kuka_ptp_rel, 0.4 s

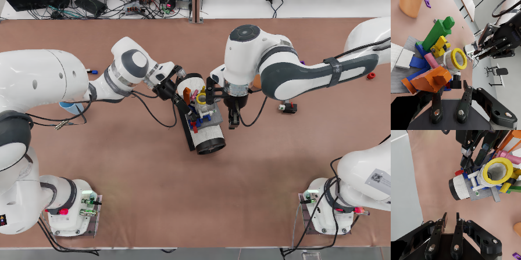R joints -31 53 102 -123 -39 98 4, 229 -117 270, -26 -4 -96, 96 -5 -26, 26. L joints -75 11 33 -128 -73 116 64, 283 29 225, -44 -67 -59, -64 -23 74, 52. Camera -87 14 1038, 35 0 -94, -1 -100 0

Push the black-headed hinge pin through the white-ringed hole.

R: PTP_REL {A1 -5.42, A2 7.74, A3 -2.56, A4 2.21, A5 1.81, A6 2.05, A7 -4.47}
R: GRIP(25.4)
L: PTP_REL {A1 1.31, A2 -5.47, A3 2.78, A4 -3.89, A5 5.79, A6 3.08, A7 -3.39}
